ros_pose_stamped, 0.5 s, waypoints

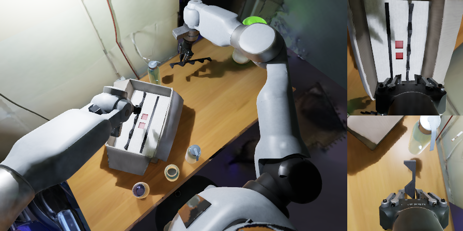R 627 -442 159, 8 12 -99, 98 -18 6, 27. L 511 -70 262, 33 -28 -90, 78 62 10, 33. Camera 147 11 963, 30 -25 -92, -63 -77 0
right_pose: {position: {x: 0.6267, y: -0.4425, z: 0.1589}, orientation: {x: -0.765, y: -0.640, z: -0.068, w: 0.021}}
right_gripper: {position: 0.0272}
left_pose: {position: {x: 0.5112, y: -0.0698, z: 0.2621}, orientation: {x: 0.434, y: 0.873, z: -0.051, w: 0.216}}
left_gripper: {position: 0.0329}

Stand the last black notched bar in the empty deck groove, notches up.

right_pose: {position: {x: 0.6011, y: -0.4107, z: 0.2871}, orientation: {x: -0.830, y: -0.474, z: -0.246, w: 0.159}}
right_gripper: {position: 0.0000}
left_pose: {position: {x: 0.4935, y: -0.0871, z: 0.2787}, orientation: {x: 0.428, y: 0.851, z: -0.050, w: 0.302}}
left_gripper: {position: 0.0336}
